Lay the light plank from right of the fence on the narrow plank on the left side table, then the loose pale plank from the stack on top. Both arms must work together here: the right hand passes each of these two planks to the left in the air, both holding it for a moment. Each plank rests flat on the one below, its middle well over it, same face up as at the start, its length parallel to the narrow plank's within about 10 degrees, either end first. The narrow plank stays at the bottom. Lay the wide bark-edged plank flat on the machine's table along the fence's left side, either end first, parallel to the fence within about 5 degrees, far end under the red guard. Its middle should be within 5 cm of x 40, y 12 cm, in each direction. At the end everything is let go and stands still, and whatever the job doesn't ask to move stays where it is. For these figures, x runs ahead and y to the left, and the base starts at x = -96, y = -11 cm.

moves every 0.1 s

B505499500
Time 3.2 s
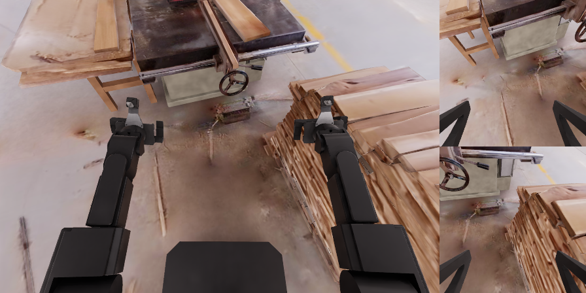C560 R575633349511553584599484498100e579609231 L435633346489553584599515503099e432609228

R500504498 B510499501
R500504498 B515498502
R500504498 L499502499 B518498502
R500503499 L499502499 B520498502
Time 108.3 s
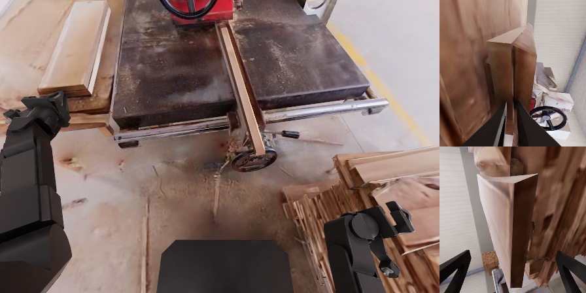C560 R612635274590538520462592492100e571601187 L380610363494517598499401517012e412596244

R501507499499503502500 L508483469507499499500
R501508500 L516488466506501499512
R501508501 L519484469507502499512
R502508500 L518481470507501498507
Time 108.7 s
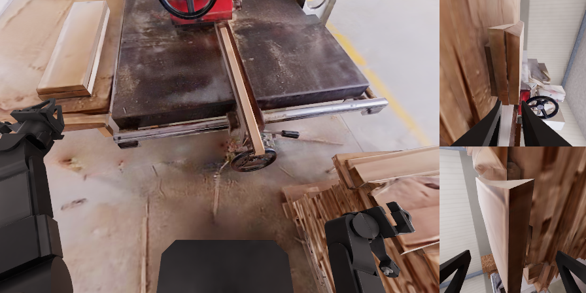C560 R613637274590539519462592492100e570602187 L384606350495512599501401512023e416600231

R502508501 L520481471506501498526
R503507502 L524482472506502498526
R503507502 L526481472506502498514
R502505501 L516487482505501498500
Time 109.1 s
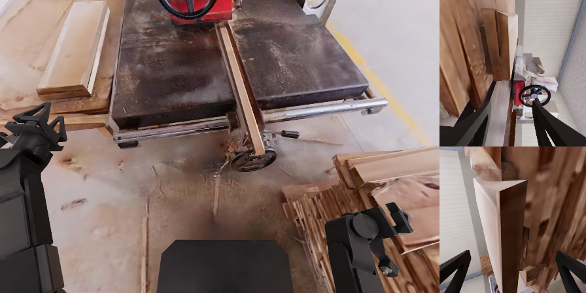C560 R614639274590540518461592492100e570602188 L392602339498508600501400508049e420602219

R503505501e494503504 L516486482505501499526
R504505502e494503504 L518484478505501498525
R503506501 L522485472505502498513e523506474
R498507501 L516490481504501498500e520506483
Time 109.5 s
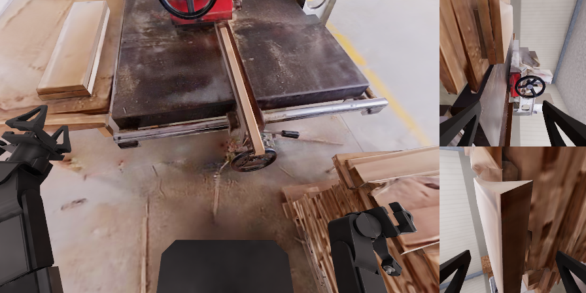C560 R616639274590539519461592492100e570602188 L398598331502505600501400505073e424603211

R499506501 L511488485504500498526
R499506501 L511488485504500499526
R499506501 L510491484504500499514
R499505501 L510494488503500497500
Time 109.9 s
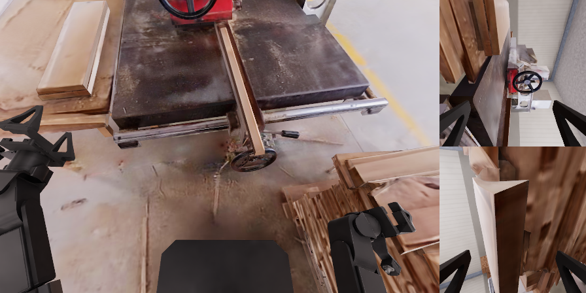C560 R617640274590540518461592492100e570602189 L402596326503503600502400503099e427603206

R500504501 L507493490503500497500
R500504501 L506491491503500498500
R500504501e493503503 L506494492503499498500
R499504501e492503503 L506494492503499498500
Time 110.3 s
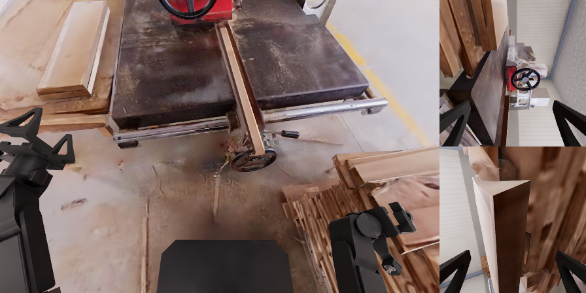C560 R618640275590539519461592492100e570602189 L404595323504502600502400502099e428603203

R498504500 L505495492503500498500
R497505501 L504494492503500498500
R497505501 L502495494502499497500
R497503501 L502496496502499497500
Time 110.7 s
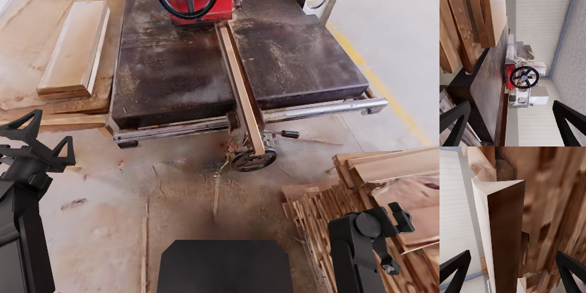C560 R617641275590540518461592492100e569603189 L405594321505501600502400501099e429602201

R499502500 L501497498502499498500
L500497498502499498500
L500498498502499498500
L500498498502499498500
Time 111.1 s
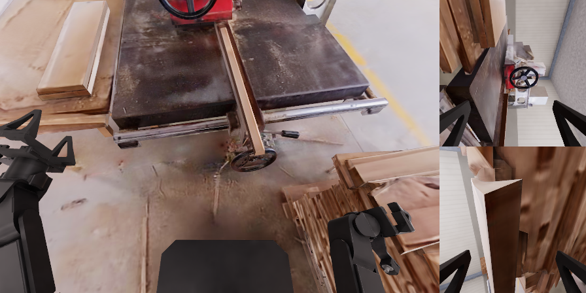C560 R617641274590540518461592492100e568603189 L405594321505501600501400501099e429602201

L501498498
L501498499
hold
hold
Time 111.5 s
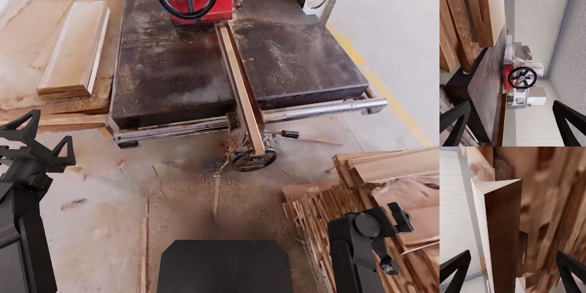C560 R617641275590540518461592492100e568603190 L405593321504500600500400500099e430603201

hold
R496497505501502492490
R493493509502504485490
R489500513501504488485
R491502513500503488491
